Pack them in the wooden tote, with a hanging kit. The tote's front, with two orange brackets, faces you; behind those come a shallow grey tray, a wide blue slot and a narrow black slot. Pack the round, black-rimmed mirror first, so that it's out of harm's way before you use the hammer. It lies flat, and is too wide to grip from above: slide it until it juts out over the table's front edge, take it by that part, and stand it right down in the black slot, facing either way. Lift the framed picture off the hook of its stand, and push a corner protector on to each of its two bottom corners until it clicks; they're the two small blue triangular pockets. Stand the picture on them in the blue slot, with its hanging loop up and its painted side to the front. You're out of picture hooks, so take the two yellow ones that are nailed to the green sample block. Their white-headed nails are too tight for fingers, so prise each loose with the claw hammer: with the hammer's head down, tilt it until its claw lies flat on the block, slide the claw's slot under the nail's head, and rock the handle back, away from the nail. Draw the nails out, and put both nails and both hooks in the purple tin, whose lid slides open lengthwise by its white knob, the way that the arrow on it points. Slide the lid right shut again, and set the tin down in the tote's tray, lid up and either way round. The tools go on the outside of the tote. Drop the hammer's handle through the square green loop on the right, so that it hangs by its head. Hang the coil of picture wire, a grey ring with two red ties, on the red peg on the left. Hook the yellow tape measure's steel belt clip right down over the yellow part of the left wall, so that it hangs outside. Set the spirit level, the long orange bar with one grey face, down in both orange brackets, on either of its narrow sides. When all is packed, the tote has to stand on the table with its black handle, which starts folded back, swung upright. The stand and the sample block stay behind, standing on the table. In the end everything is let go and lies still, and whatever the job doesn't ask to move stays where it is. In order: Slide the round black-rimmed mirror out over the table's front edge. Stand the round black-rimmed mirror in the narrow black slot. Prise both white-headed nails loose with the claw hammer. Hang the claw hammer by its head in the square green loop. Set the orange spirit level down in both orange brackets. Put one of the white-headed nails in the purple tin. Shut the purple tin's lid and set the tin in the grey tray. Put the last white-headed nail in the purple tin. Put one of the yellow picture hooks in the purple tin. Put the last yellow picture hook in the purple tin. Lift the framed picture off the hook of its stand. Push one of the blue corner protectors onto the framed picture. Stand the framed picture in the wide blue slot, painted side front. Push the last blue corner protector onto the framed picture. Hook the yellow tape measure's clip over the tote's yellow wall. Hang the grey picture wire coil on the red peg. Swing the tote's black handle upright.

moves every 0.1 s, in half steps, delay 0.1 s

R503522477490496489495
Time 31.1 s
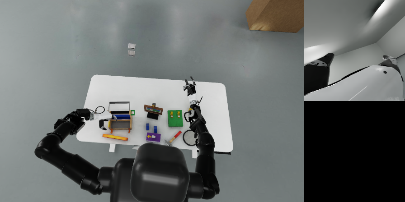C566 R566742398458444571549552570089e581726286 L432767322534577447568519571084e387682273

R503544455479492479495
R516562431470490472500
R523564420467488468500
R525566411466484465495
R529564407466482465495
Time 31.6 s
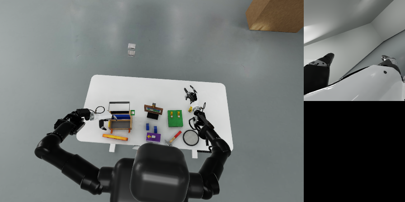C566 R567754384442472576555556562085e598721277 L432767322534577447568519571084e387682273

R530560403466482465494
R530556401468480464500
R527550399471480466494
R527546399471480468500
R523544397473478470494
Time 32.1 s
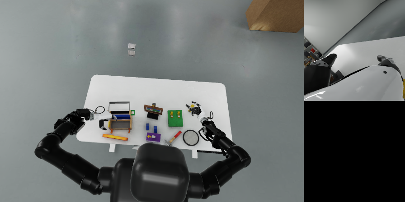C566 R572769359426515565561555557075e613708266 L432767322534577447568519571084e387682273

R522542400475478469495
R515544399475476467493
R511544399475476467495
R506548402477474467500
R502554405477472467500
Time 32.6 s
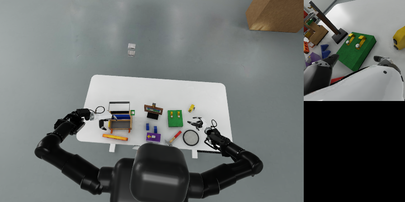C566 R574782333423550540564550559065e618698260 L432767322534577447568519571084e387682273

R497564428479470467500
R495570450481470466500
R491540479491482481500
R492510497497496496500
hold
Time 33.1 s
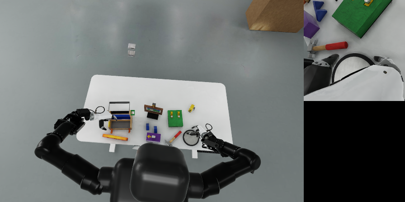C566 R574795319432572516562544565065e616698263 L432767322534577447568519571084e387682273

hold
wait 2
R496516503
R495532507502498500500
R494532501
R497524496
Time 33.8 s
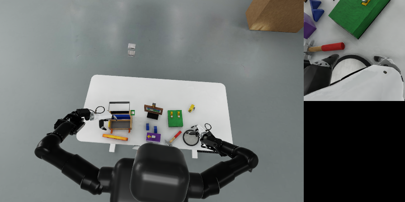C566 R573798321432572517562543565065e615700265 L432767322534577447568519571084e387682273

R499512494
R499504490
R499502478
R499502468
R499502454
